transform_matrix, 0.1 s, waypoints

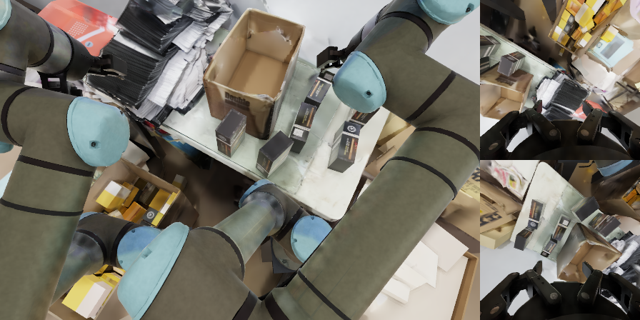R 376 -288 398, 43 -1 -90, 3 100 0, 88. L 371 271 410, 48 0 -88, 2 100 1, 87. Camera -45 -8 871, 38 -4 -92, -6 -100 2
right matrix: -0.900 0.032 0.434 0.376 0.030 0.999 -0.011 -0.288 -0.434 0.003 -0.901 0.398; gripper: 0.088
left matrix: -0.879 0.016 0.476 0.371 0.020 1.000 0.003 0.271 -0.476 0.012 -0.880 0.410; gripper: 0.087

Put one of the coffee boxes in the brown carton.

right matrix: -0.951 0.209 0.226 0.361 0.203 0.978 -0.053 -0.367 -0.232 -0.004 -0.973 0.328
